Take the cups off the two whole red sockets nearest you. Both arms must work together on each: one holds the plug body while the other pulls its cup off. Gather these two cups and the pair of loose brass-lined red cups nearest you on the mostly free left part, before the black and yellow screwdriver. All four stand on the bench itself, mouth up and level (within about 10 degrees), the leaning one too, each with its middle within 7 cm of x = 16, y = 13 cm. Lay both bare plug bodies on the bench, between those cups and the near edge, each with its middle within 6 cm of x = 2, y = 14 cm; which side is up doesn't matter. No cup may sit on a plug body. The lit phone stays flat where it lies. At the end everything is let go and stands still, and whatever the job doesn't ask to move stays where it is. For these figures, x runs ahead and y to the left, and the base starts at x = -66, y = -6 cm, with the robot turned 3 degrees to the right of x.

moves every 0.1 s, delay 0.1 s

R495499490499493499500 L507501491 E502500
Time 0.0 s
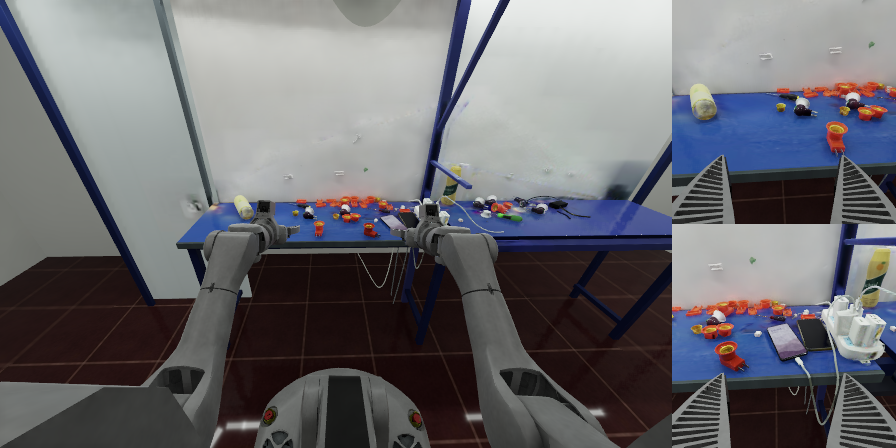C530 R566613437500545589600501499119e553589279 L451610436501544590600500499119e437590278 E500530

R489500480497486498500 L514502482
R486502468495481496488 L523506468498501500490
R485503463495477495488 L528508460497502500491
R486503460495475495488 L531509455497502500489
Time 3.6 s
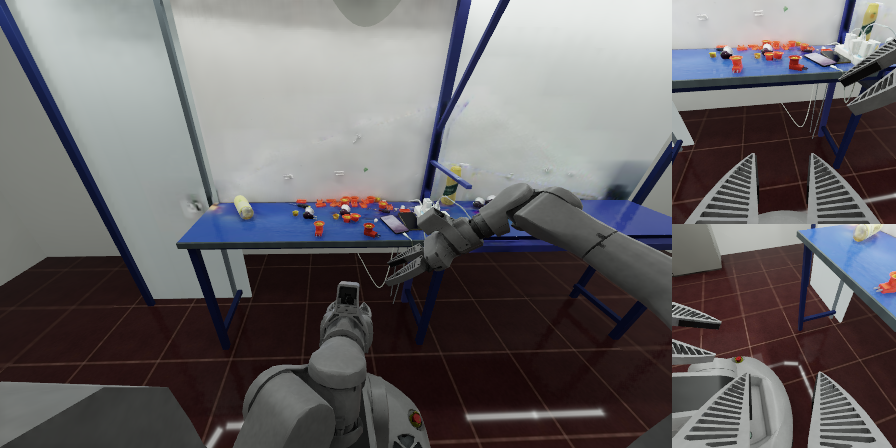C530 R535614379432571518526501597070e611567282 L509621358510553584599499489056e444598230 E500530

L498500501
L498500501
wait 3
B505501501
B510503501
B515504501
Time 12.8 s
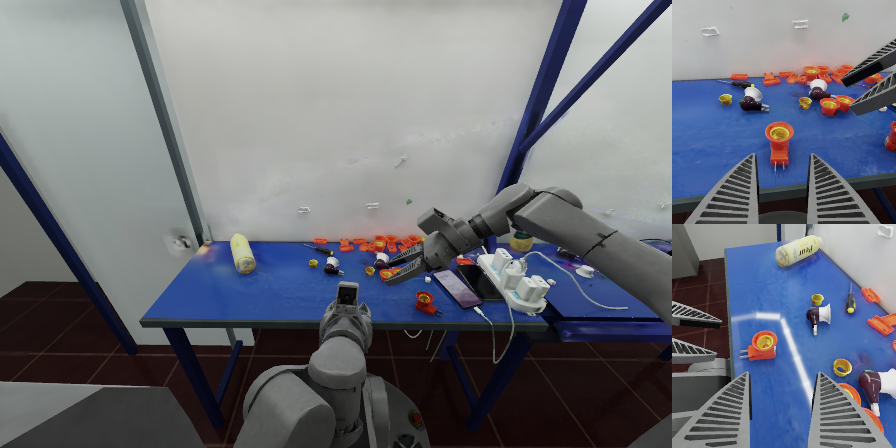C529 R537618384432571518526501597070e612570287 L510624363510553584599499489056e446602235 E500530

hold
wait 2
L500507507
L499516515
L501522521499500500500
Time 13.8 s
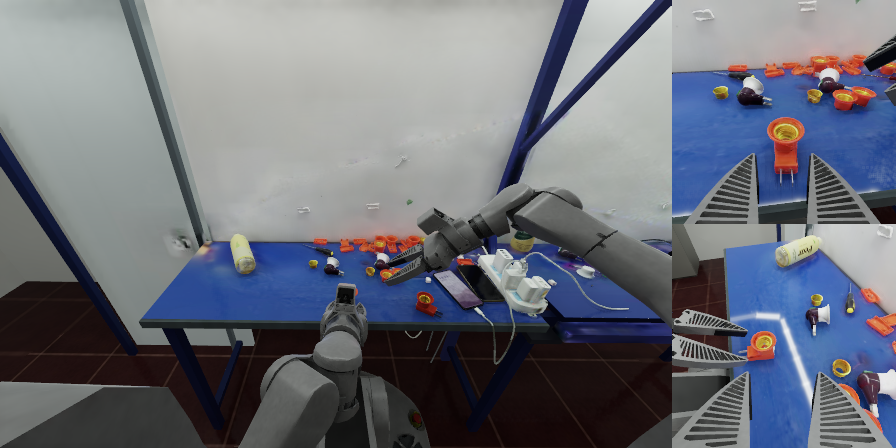C529 R537618384432571518526501597070e612570287 L509635373509554584599500490056e445602241 E500530

L504507509
L504503504
L503501501
L503500500
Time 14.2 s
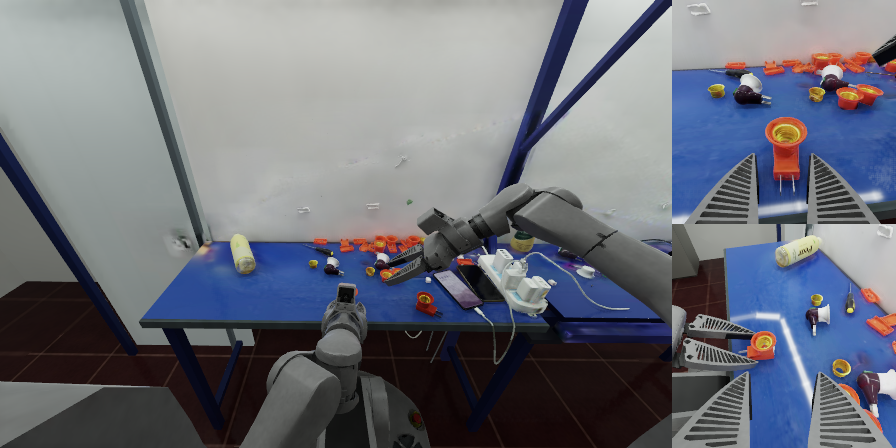C529 R537618384432571518526501597070e612570287 L510638376509554584599500490056e445602244 E500530

L503500500
L503500500
L503499500
hold
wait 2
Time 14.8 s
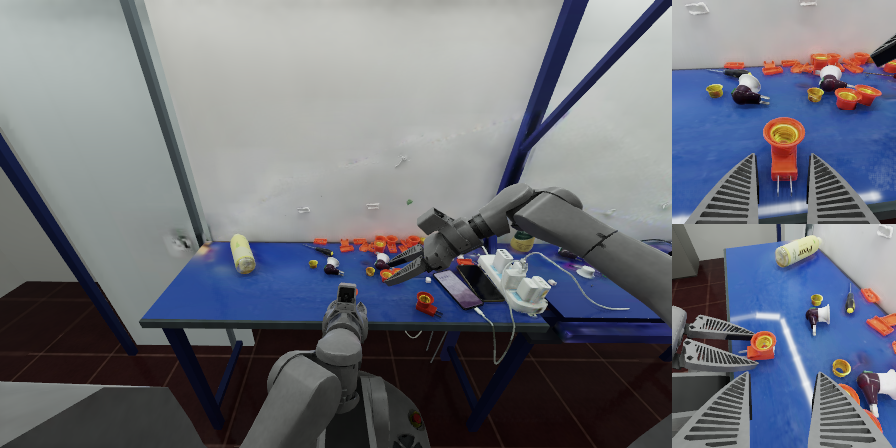C529 R537618384432571518526501597070e612570287 L510638376509554584599499490056e446602244 E500530

hold
L500500500500500501460
L500500500500500501460
L500501499500500500464
L499501499500500500474
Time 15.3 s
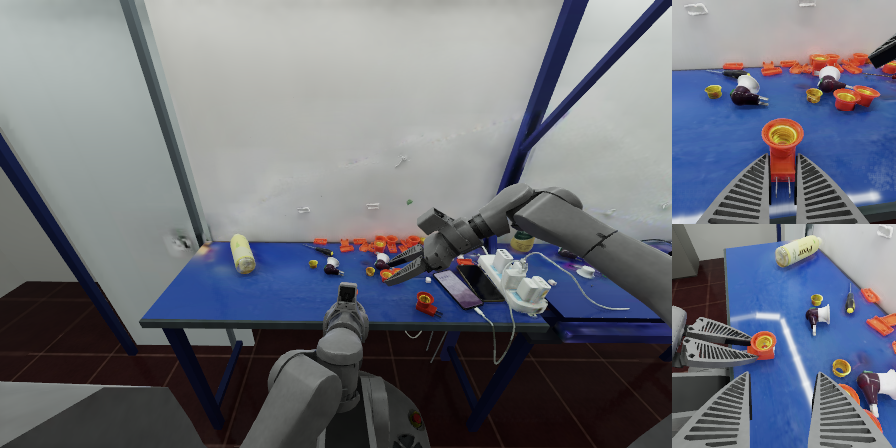C529 R537618384432571518526501597070e612570287 L511638376509554584599499489028e446602244 E500530

L499501499500500501474
L499501500500500501474
L499495500
L499489500
L500480500
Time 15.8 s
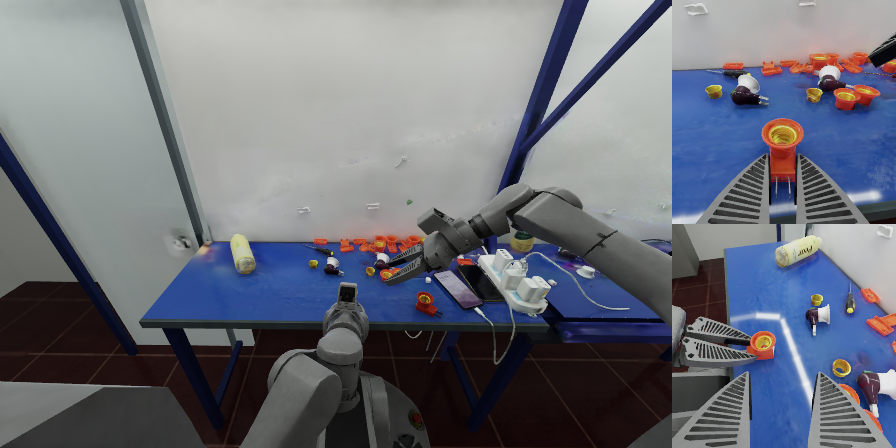C529 R537618384432571518526501597070e612570287 L510637376509554583599500489028e446603245 E500530

L500474501
L501473501
L502473501
L502482501
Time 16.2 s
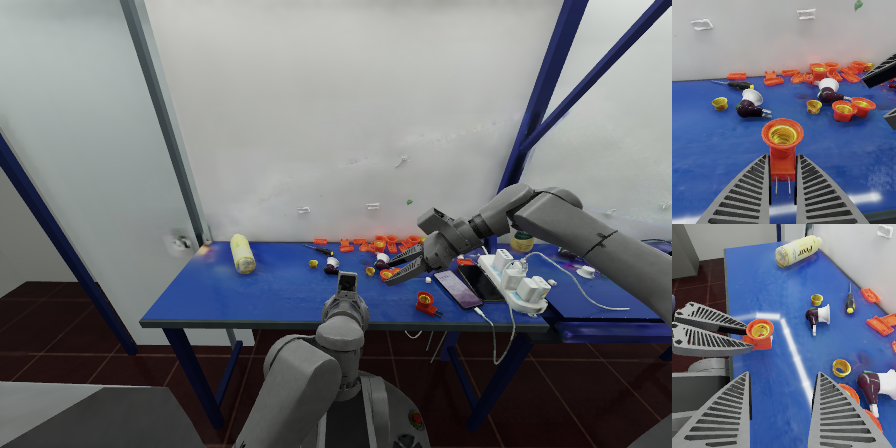C529 R537618384432571518526501597070e612570287 L510629376508554584599501489028e448603246 E500530

L502492501
L502497500
L502497500
L502497500
L501497501
L501498500
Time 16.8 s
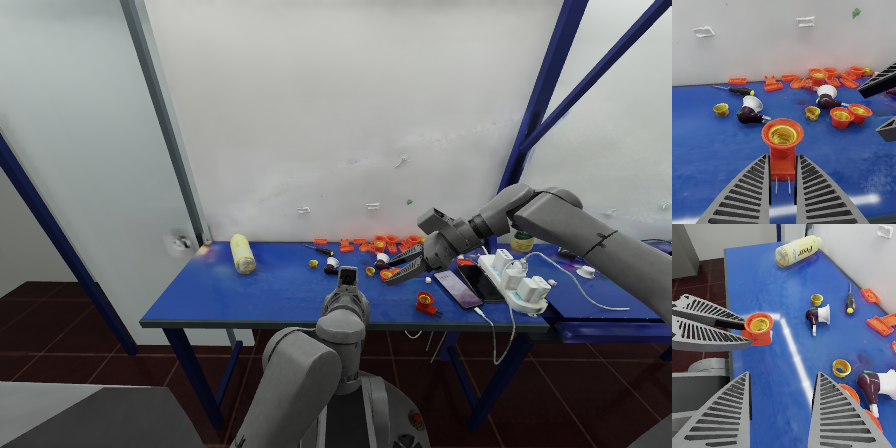C529 R537618384432571518526501597070e612570287 L510626376509554584599500489028e449603246 E500530

hold
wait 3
L493500502500506499490
L485499505500513499490
R489501501500498500500 L475499507501518501490
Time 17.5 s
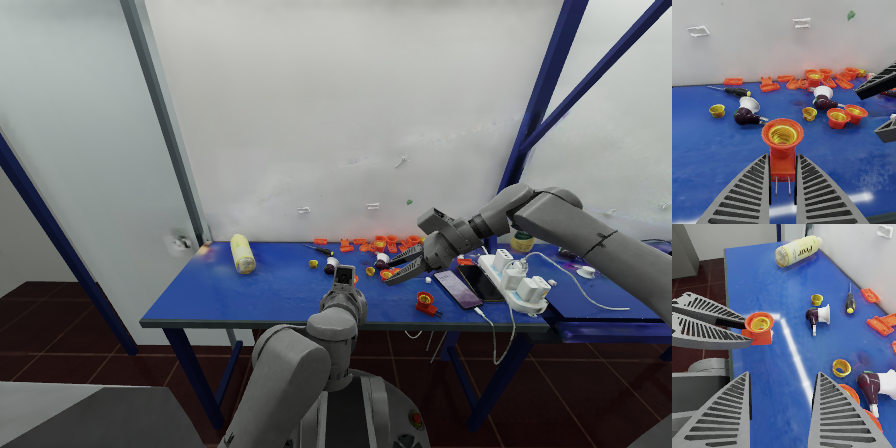C529 R537618384432571518526501597070e612570287 L509626377515554583599498484028e444602247 E500530

R479501501501496500500e497494510 L473499507501522502490
R466501503501494501500e491494518 L469499507501524502490
R460497508501493500500 L467499508501525502490
R451496508501491500500 L466500509501525502490
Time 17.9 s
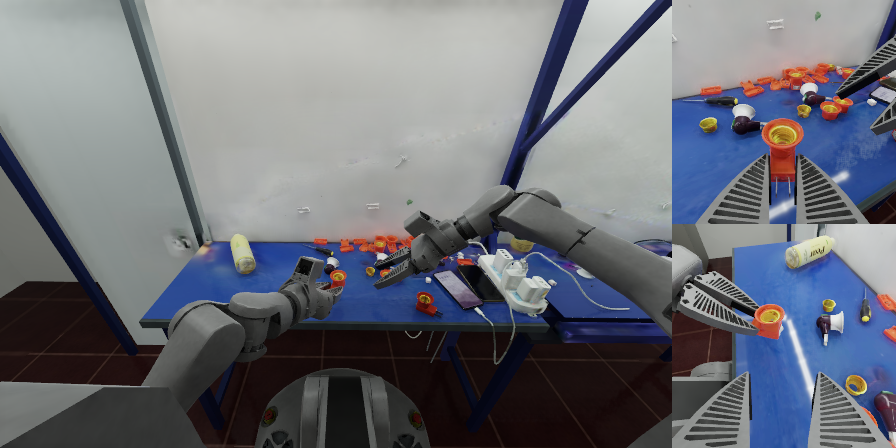C529 R527620384431571513519501598070e609569291 L499625380541553574588497454027e417594252 E500530

R448497507501490501500 L464500510501526502490
R447498506501490501500 L463500511501526502490
R446499505501490501500e469490528 L461499512501525502490
R451498505501491501500e473487526 L461500513501524502490
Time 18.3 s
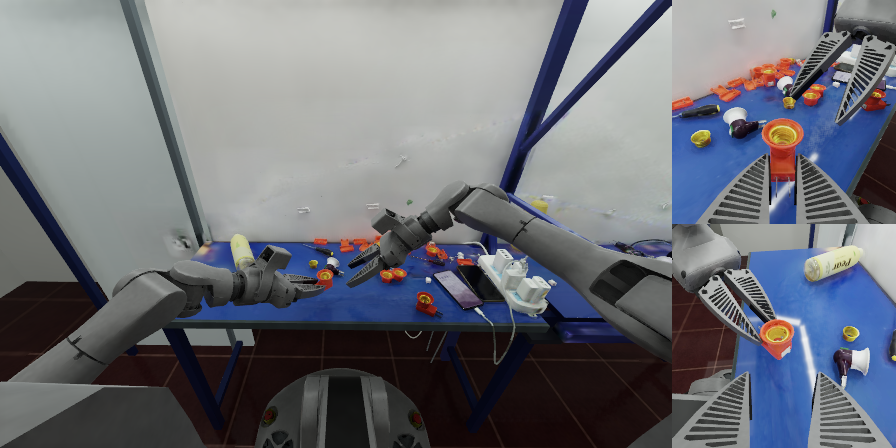C529 R506622385430571503506502600070e597569302 L489625382566553553564497424027e394575261 E500530

R459493510502493501500 L459501516502524502490
R468494507501495501500 L468506515503522501490
R476498503501496500500 L477511515504520501490
R488500501 L489513512503512500490
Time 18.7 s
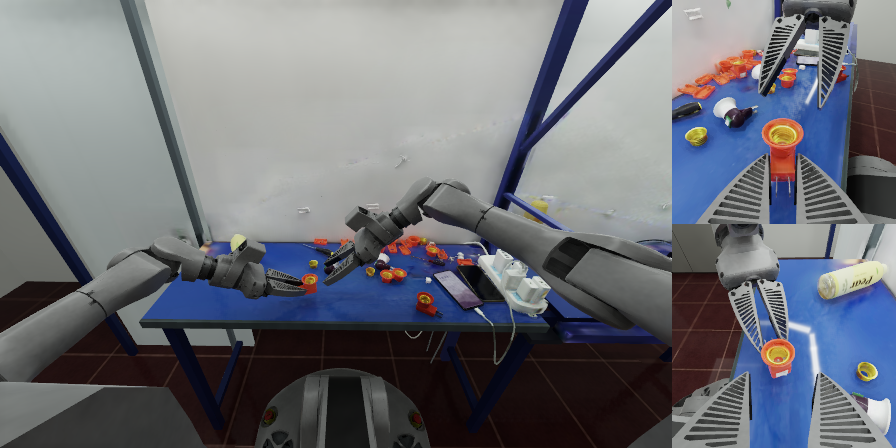C529 R491621387429570497497501600070e587565310 L477631383579554528535497406027e392564277 E500530

R496499500e503491505 L495511511502505500490
Re507490504 L499513503e504495513
R503496506 L499511502e501493509
R501498503 L494505505
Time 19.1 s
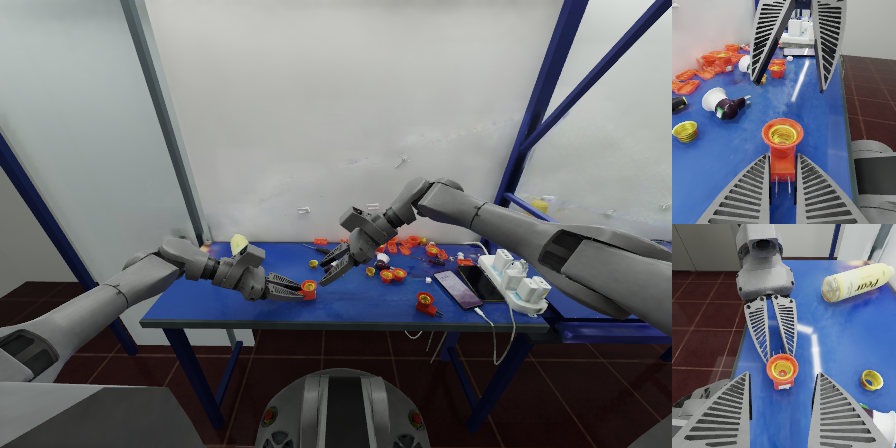C529 R489621387429571497495500600070e587563312 L476637385582554521526498404027e397564287 E500530

L496504504
L498502502
Re503495502 L499502500
Re503495502 L498502500
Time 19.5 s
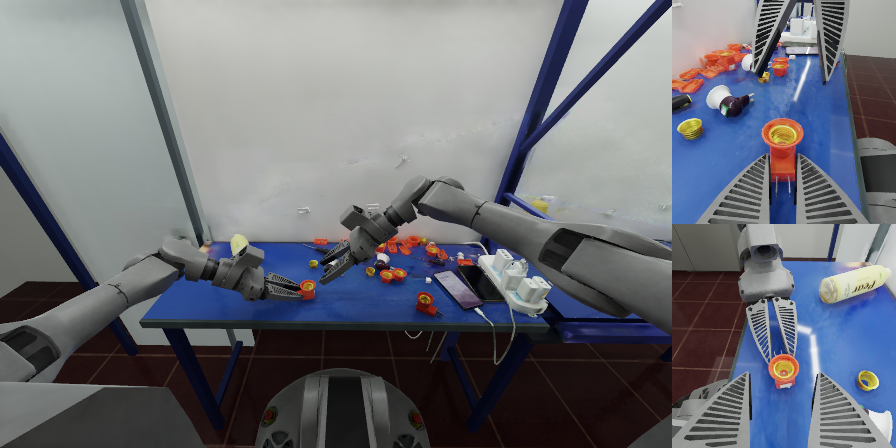C529 R489621387429571496495500600070e587563312 L476638386582553522527499404027e397563288 E500530

R501496503 L498502500
L498502500
L498502500
L498502499
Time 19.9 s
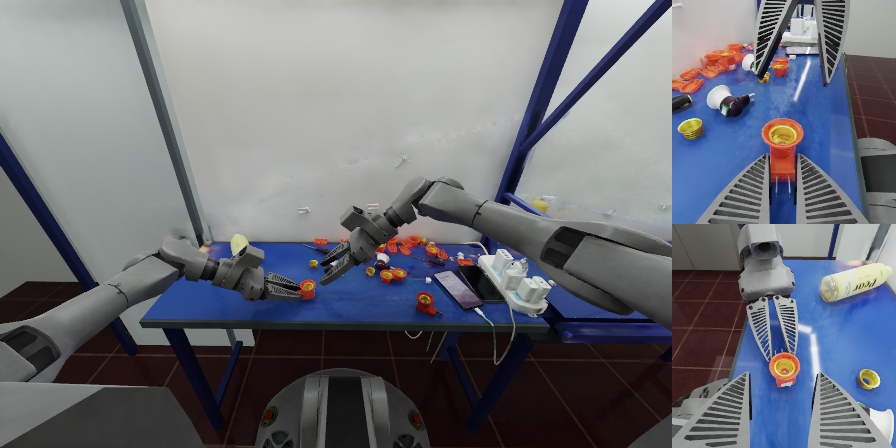C529 R489621387429571497495500600070e588562312 L475638386582553522527499404027e397563288 E500530

L499502499
L499502499
L499502499
L499501499
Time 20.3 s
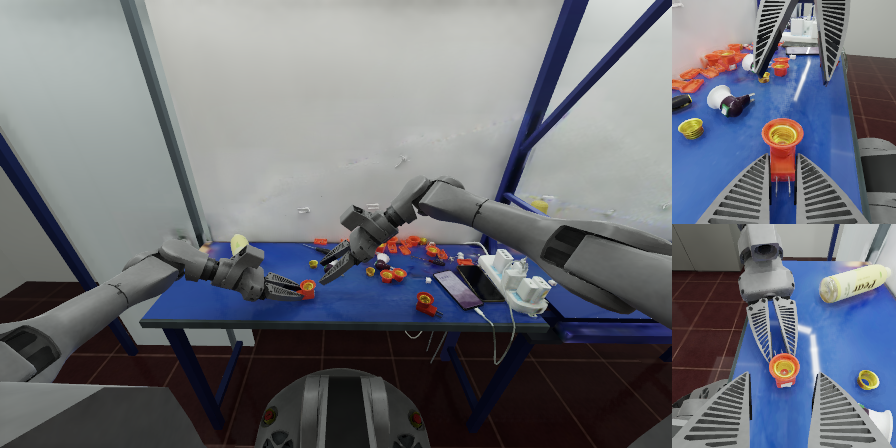C529 R489621387429571497495500600070e587562312 L475638386582553522527499404027e397563288 E500530

R493508499
R486516499
R479523497
R478527497
R481524496499499499500
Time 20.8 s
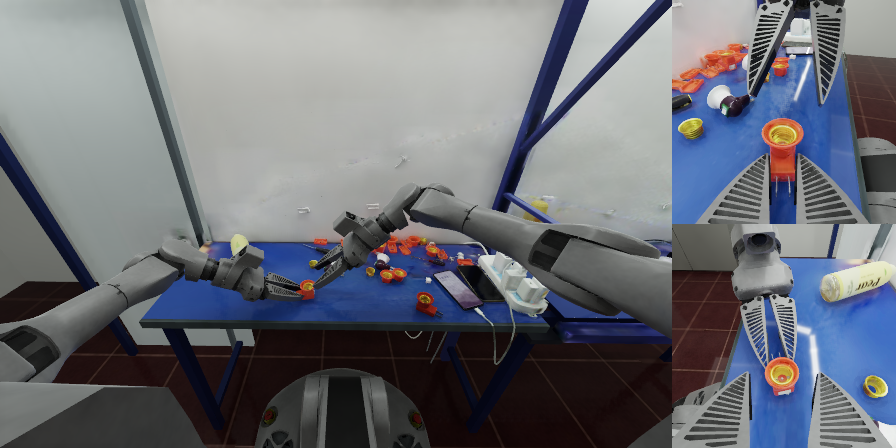C529 R484627388429570497496500600070e583564313 L475638386582553522527499404027e397563288 E500530

R485520497
R489515498
R493512498
R497508498e500499501
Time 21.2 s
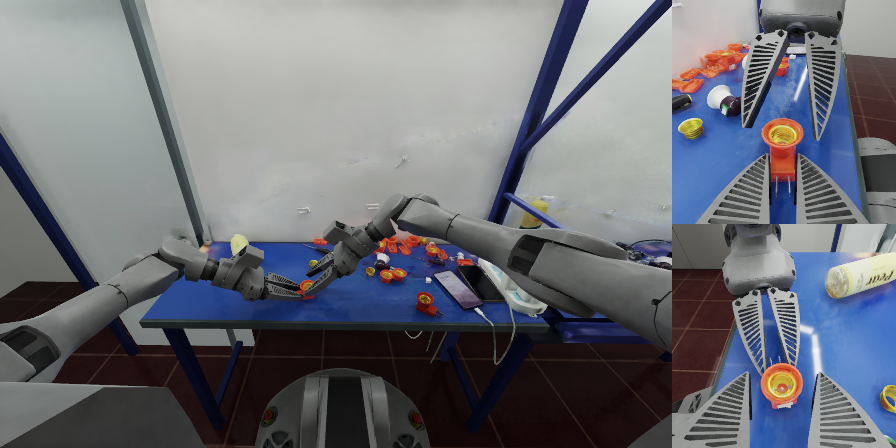C529 R478633388429571496495500600070e578566313 L475638386582553522527499404027e397563288 E500530

R499505498e502498501
R501498502
hold
hold
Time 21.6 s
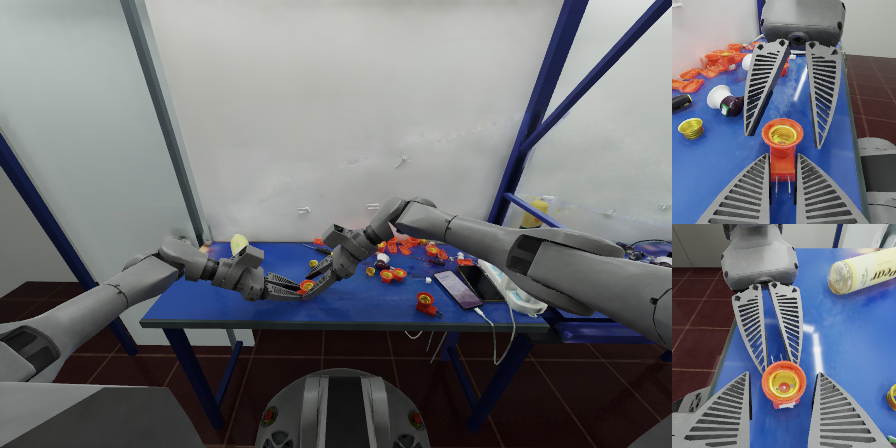C529 R478635387430571496495501600070e578565313 L475638386582553522527499404027e397563288 E500530

hold
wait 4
R500500500500500500460
R500500500500500500460
R500500500500500500460
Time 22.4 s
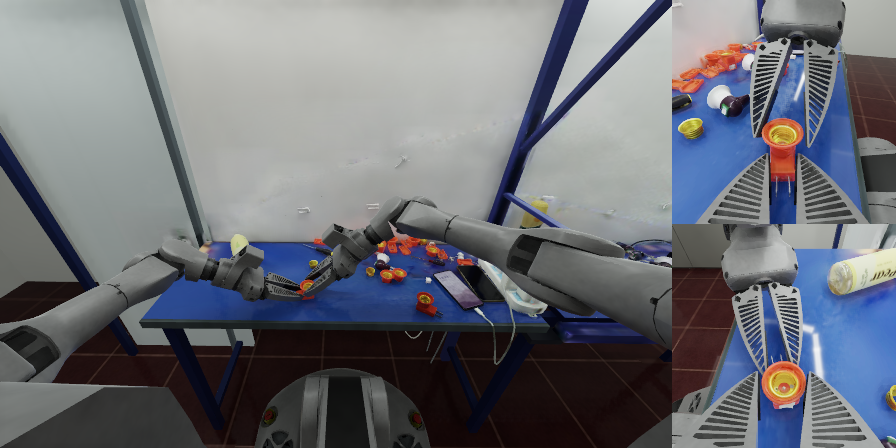C529 R478635387430571496495501600048e578565313 L475638386582553522527499404027e397563288 E500530

R500500500499500500460
R500500500499500500460
R500500500500500500460
R500497500
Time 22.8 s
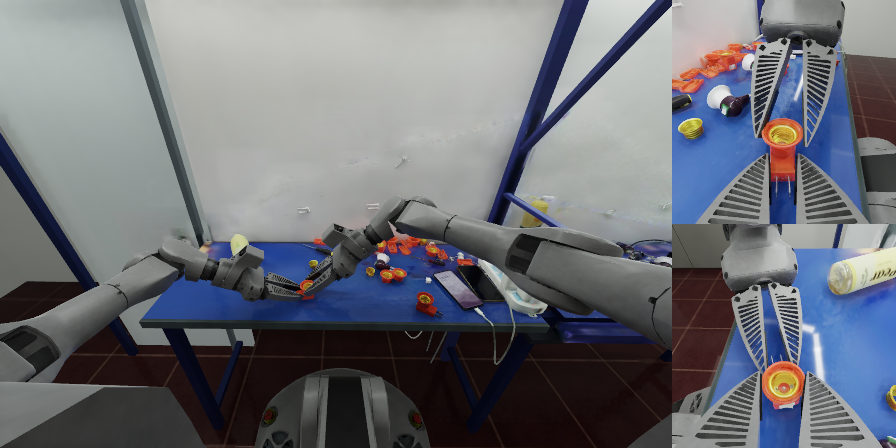C529 R478635387430571496495501600046e577565313 L475638386582553522527499404027e397563288 E500530

R500495500
R500491500
R500488500
R501483500
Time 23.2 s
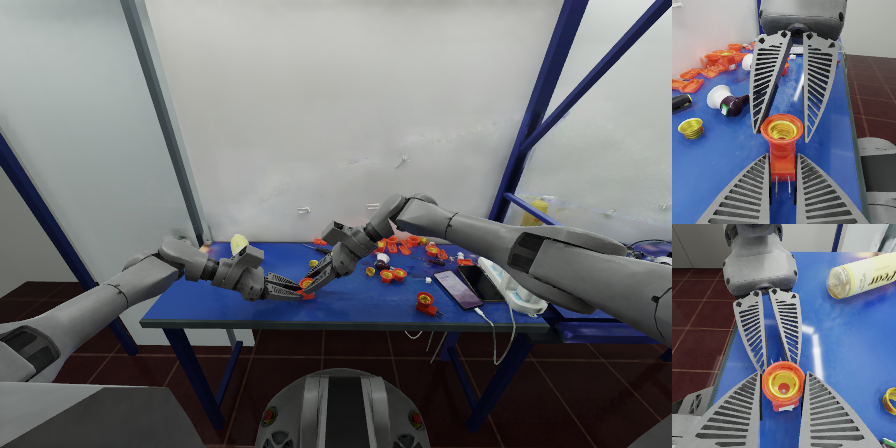C529 R478632387430571496495500600046e578564314 L475638386582553522527499404027e397563288 E500530

R501478500
R501485500
R501495500
hold
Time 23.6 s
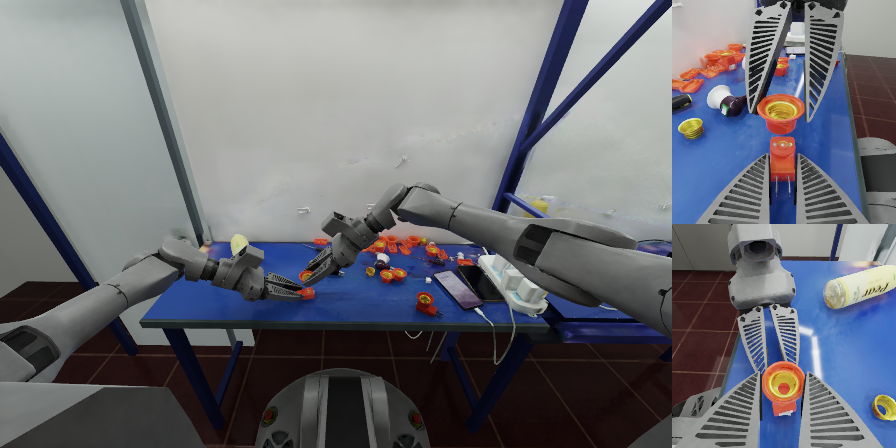C529 R478626387430571496495500600046e580562315 L475638386582553522527499404027e397563288 E500530

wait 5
R498501511500508500490 L499501500500500500517
R495501523500515500490 L499501500500500500517
R494503532499520500490 L499502499500500500516
R492504538499524500490 L501500499500500500505
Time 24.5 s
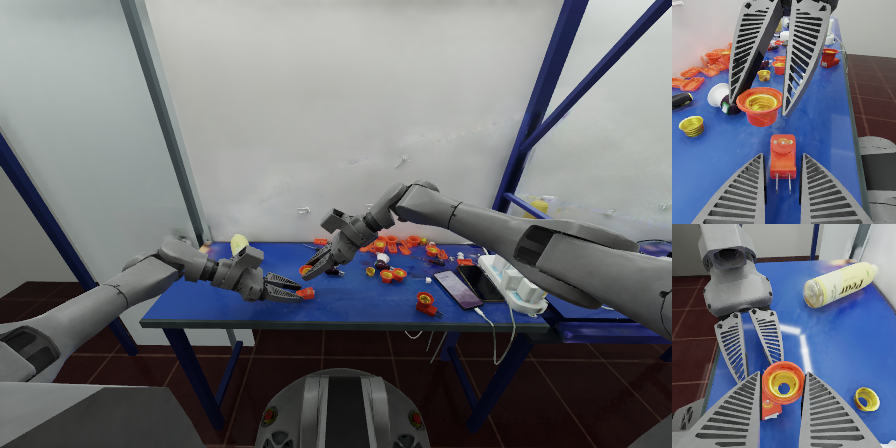C529 R477625395430571507510500600046e579563314 L475638386581554522527499404040e397563288 E500530

R490505540500526500490 L494492498e493489499
R489506538499526500490 L486485497e488483497
R489507537499526500490 L473474497501500502500
R489508538499527500490 L468469494500501505500
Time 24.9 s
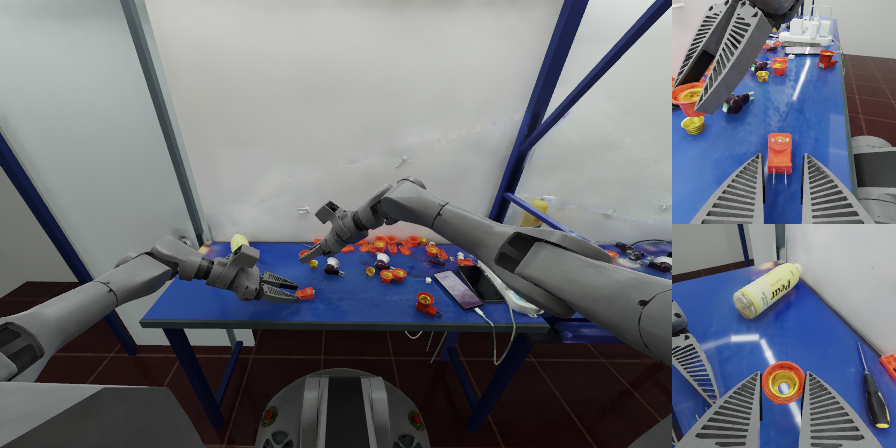C529 R475625415437570533546500589046e569566314 L471635385581554522527499404043e394559287 E500530

R489517532498526500490 L467467487498502508512
R488525525498524500490 L470465482497502511512
R490531511498516501490 L490474476497502511515e482460485
R491532499499509501490 L508485471498502509510e486467485
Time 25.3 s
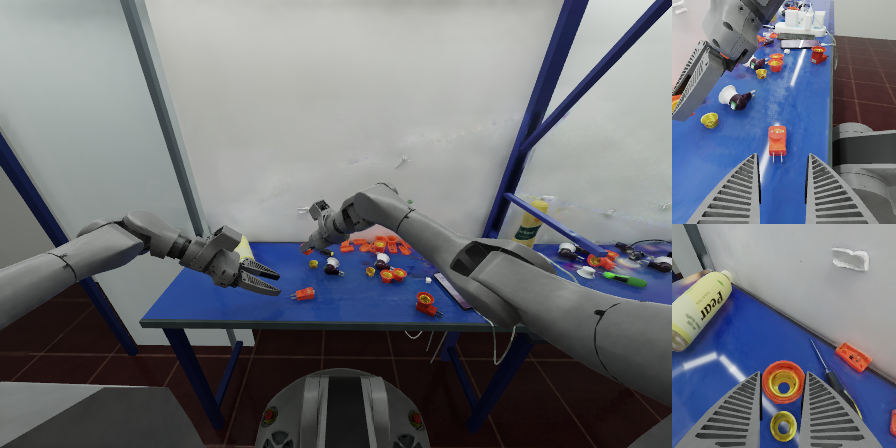C529 R473630430453571553575501566046e552568312 L461623379575564518524499403055e387548282 E500530

R498525499500504500490 L511492477499502507510
R499519498 L510497481498502506506
R500512500 L507499490499501503500
R500510499 L502498498
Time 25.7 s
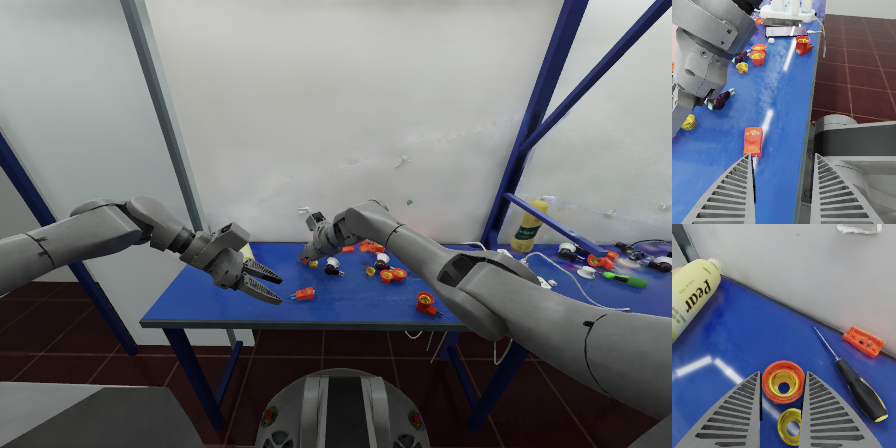C529 R472638430455571555578502562046e547570309 L465620370569571515521499402065e383539278 E500530

R501506500
R501504499
R500503500
R500502500
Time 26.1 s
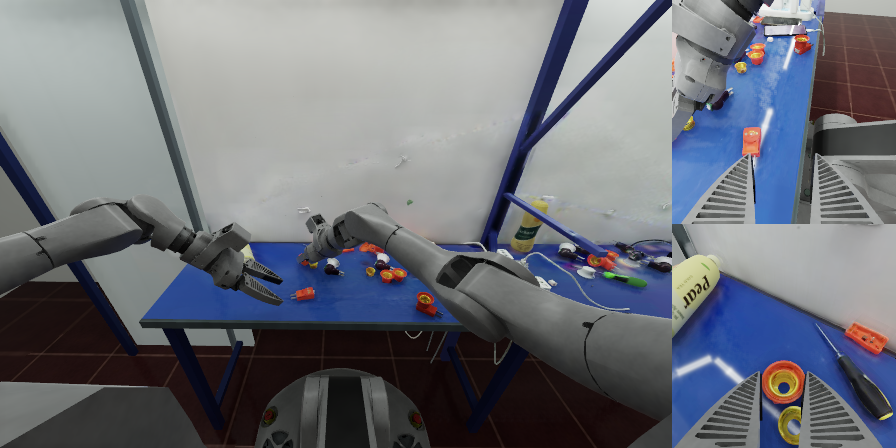C529 R472640430455571555578502562046e547571308 L465620370568571515521500402065e383539278 E500530

R501502500501500499514
R501502500501500499512
R501502500500500500511
hold
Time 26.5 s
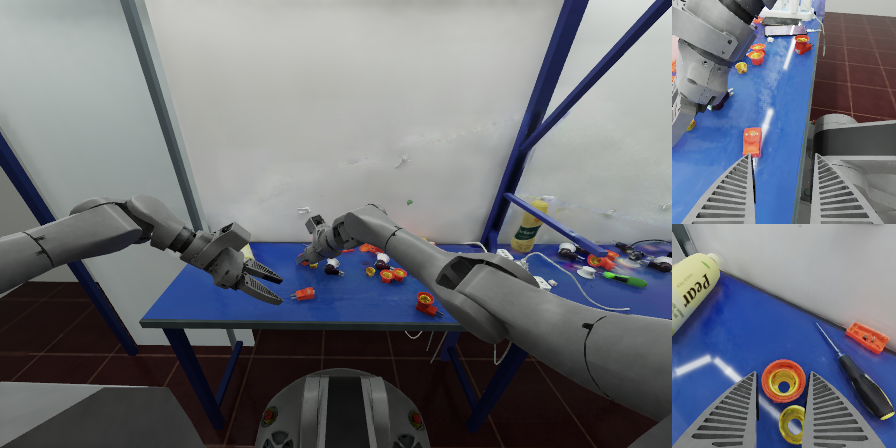C529 R472640430455571555578501562056e547571308 L465620370568571515521500402065e383539278 E500530

hold
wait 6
R503488498
R505477495
R510465489500500500500
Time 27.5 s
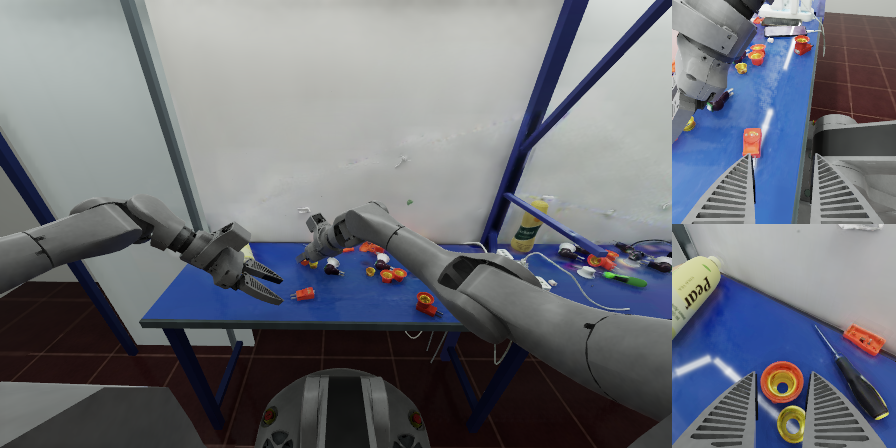C529 R472637430455570555578501562056e549571308 L465620370568571515521500402065e383539278 E500530

R515458483501498501500
R530469477502497502500
R544485472502497501500
R552499469501497501500
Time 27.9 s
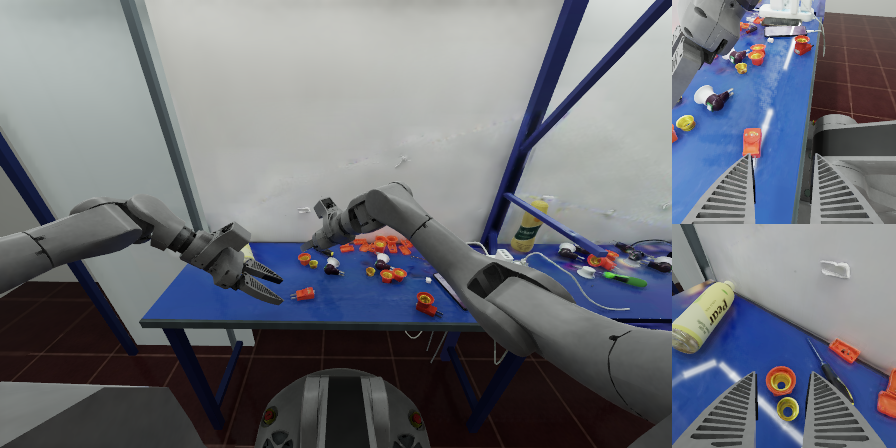C529 R480622423452568556576501565056e560576306 L465620370568571515521500402065e383539278 E500530

R552504468501496501500
R554507468501496501500
R553506468501497501500
R552505469501497502500e561500467
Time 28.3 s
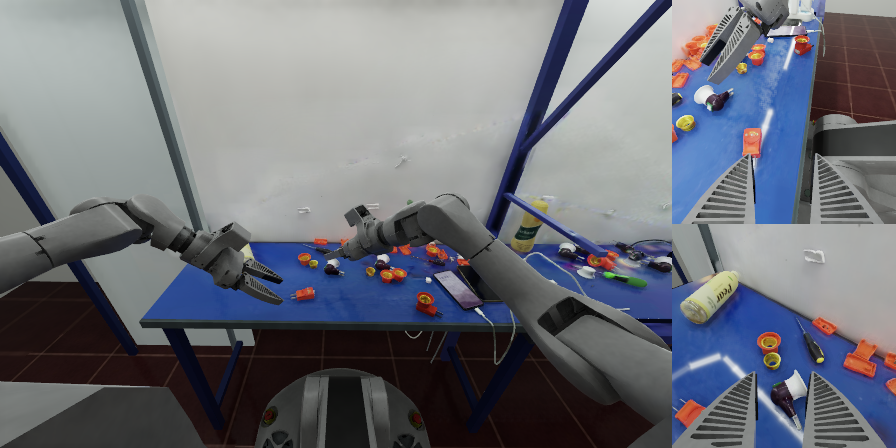C529 R500621411448565555573501568056e582583296 L465620370568571515521500402065e383539278 E500530

R551505468501496502500e561495463
R556504472502497501500
R553506468501497501500
R551507466500496501500
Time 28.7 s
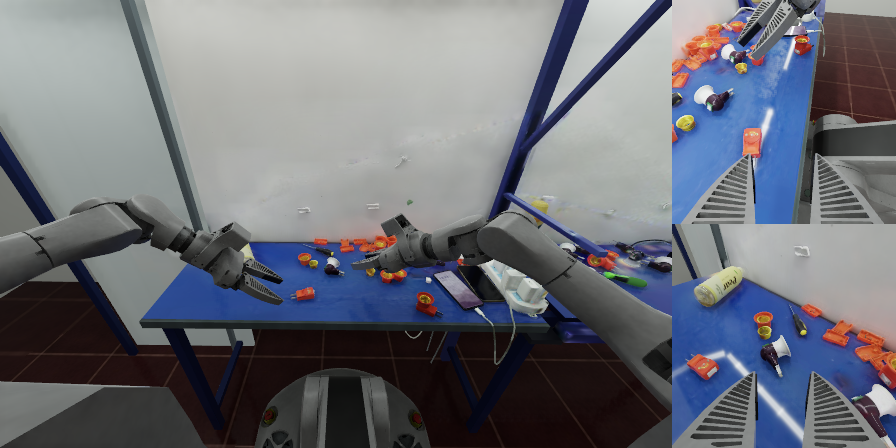C529 R521620400443561554569501572056e604581281 L465620370568571515521500402065e383539278 E500530

R550507466501496501500
R550507466501497501500
R549510464500496501500
R549511464500496501500
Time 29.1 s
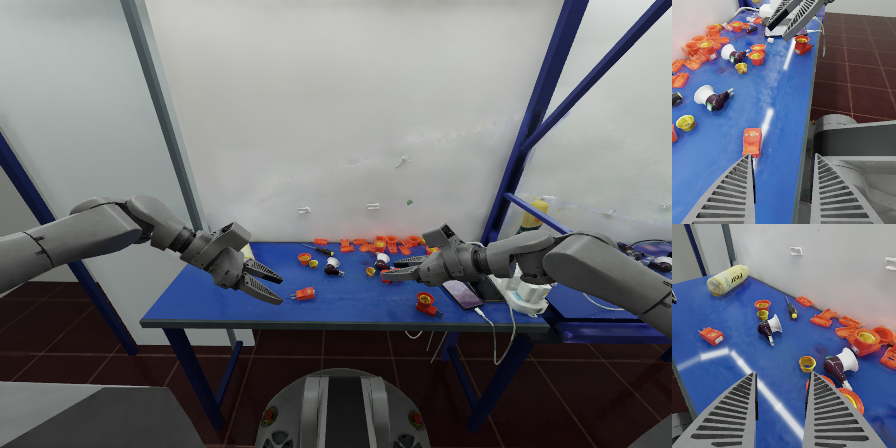C529 R541619389439558554566500575056e620573263 L465620370568571515521500402065e383539278 E500530

R550512464499496501500
R549515462499496502500e507492458
R549516462499497502500e498504461
R543522464498498503500
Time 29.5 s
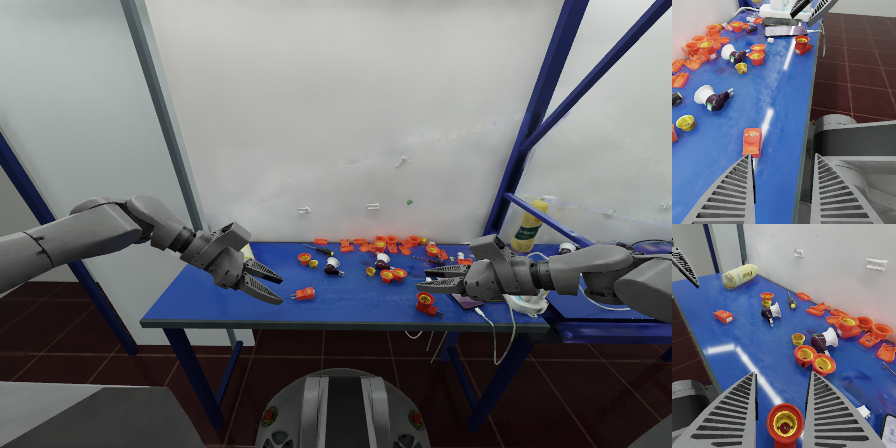C529 R561618377434555552561498579056e627565247 L465620370568571515521500402065e383539278 E500530

R538522469499498502500
R530517479500498502500
R521514485
R511507493
